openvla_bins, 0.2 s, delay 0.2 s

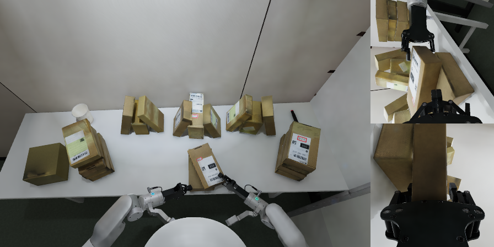R 163 248 955, -78 -52 33, -3 -50 -87, 52. L 19 284 924, 87 -14 47, -20 77 60, 0. Camera 1030, -4 -50 -87

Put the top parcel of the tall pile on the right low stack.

128 129 129 128 129 128 0 128 128 128 128 128 128 0
